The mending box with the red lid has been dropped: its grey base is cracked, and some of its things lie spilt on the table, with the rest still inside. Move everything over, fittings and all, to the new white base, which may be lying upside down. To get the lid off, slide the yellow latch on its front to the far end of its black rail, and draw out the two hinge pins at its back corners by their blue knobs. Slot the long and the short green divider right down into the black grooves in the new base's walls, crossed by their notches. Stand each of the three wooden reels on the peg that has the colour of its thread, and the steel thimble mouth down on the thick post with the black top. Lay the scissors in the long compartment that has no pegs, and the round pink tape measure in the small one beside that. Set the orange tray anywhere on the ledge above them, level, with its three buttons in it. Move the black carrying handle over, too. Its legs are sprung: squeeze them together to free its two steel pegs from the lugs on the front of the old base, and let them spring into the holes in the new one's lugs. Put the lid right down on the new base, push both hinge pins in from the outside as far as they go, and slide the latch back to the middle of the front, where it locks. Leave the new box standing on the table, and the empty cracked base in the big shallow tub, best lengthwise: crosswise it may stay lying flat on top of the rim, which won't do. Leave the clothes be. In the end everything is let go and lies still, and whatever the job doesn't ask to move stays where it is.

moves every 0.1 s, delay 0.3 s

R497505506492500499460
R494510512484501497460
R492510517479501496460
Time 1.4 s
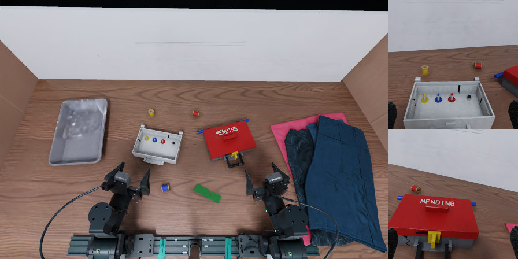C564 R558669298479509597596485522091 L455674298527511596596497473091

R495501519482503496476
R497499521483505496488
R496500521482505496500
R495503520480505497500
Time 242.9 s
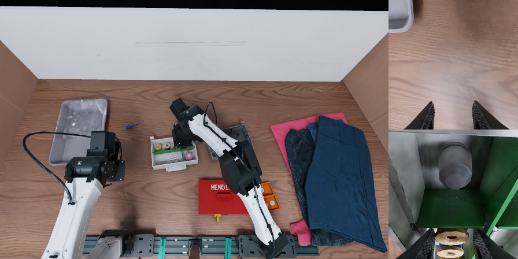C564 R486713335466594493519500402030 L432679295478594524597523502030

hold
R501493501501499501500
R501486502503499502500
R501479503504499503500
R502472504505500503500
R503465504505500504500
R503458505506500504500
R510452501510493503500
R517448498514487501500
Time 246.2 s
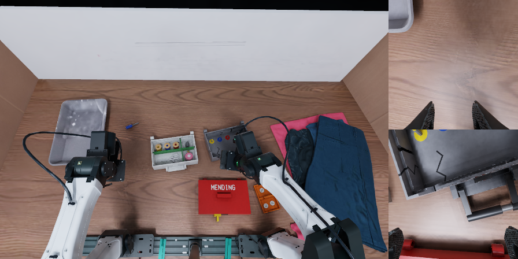C564 R543697313483590540598518501082 L432679295478594524597523502030

R508503505507490493500
R507504506506493494500
R506505505504495495500
R506506504503496495500
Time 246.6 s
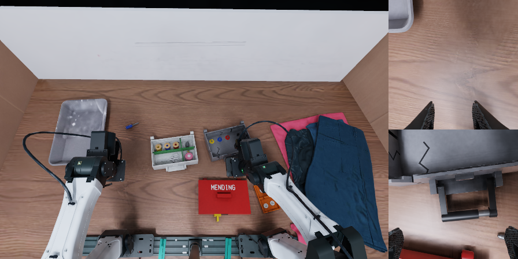C564 R546701312486589543598508516082 L432679295478594524597523502030

R505506504502496496500
R505505504502496496500
R505505504502497496500
R505503504502498497500
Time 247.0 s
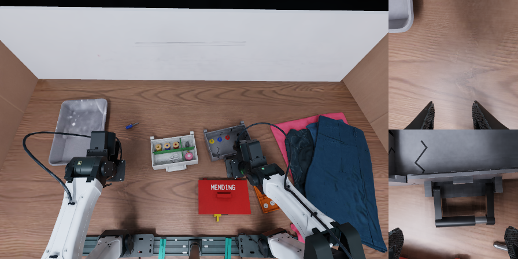C564 R547704313487588545598504521082 L432679295478594524597523502030

R505500503502498498500
R504498504502499498500
R504497504
R503496504
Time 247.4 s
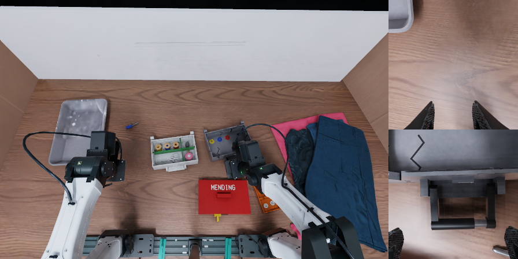C564 R547706313487589544597502524082 L432679295478594524597523502030

R503496504503499499500
R503496504
R502496502
R501497500
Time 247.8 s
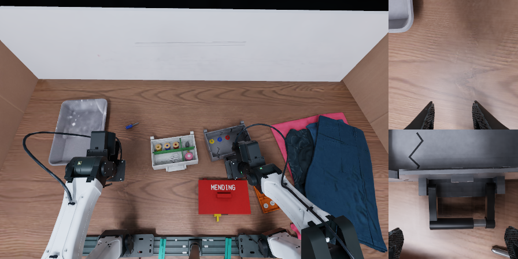C564 R548706313488589545597501524082 L432679295478594524597523502030

R501497500
R500497500
R500498500
hold
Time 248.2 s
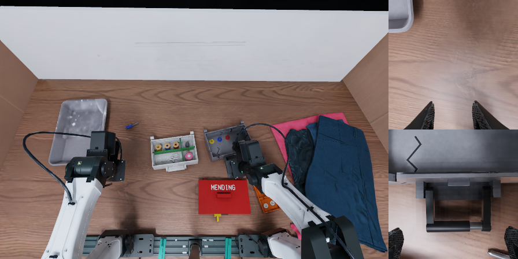C564 R548706314488588545597500525082 L432679295478594524597523502030

hold
hold
hold
R501505502
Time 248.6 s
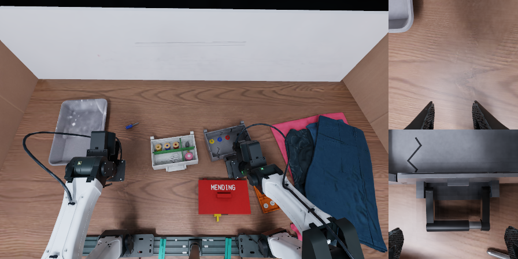C564 R548705314488588546597500525082 L432679295478594524597523502030

R501509504499500499500
R502514504497500499500
R502519503495500498500
R502514503496500499500
R501508502
R499508504
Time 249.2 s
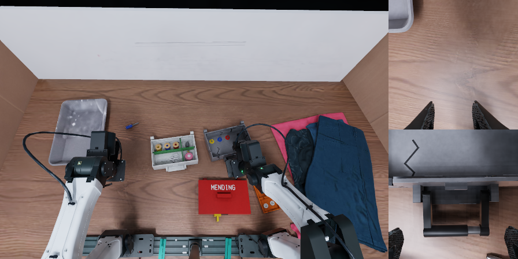C564 R549707315489588546597500525082 L432679295478594524597523502030

R498511504
R499514503497499499500
R499513499496499499500
R499512500497499499500
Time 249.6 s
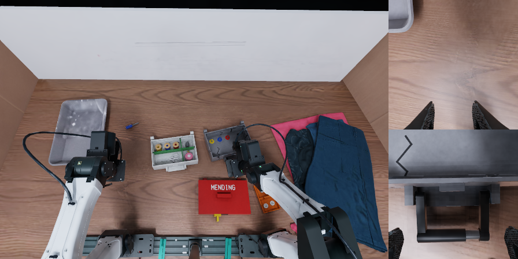C564 R549710316489588546597499524082 L432679295478594524597523502030

R499511502
R499513502497500499500
R499514500496500499500
R499511499497500499500
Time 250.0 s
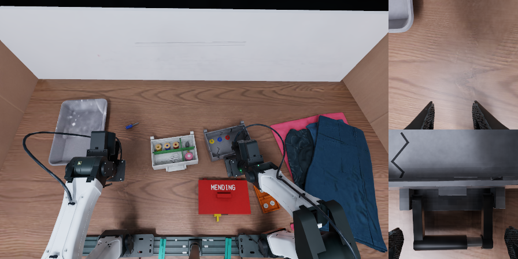C564 R549712317489589545597499525082 L432679295478594524597523502030

R499506501
R499505501
R499505500
R499505500
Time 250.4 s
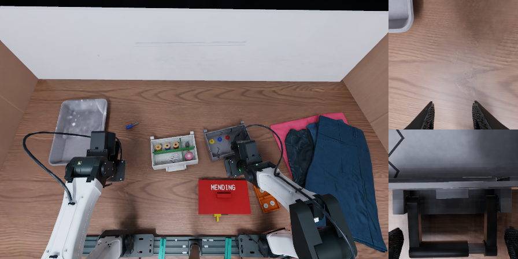C564 R549714317490590543597499525082 L432679295478594524597523502030

R499505500
R499504500
R499502501
hold
hold
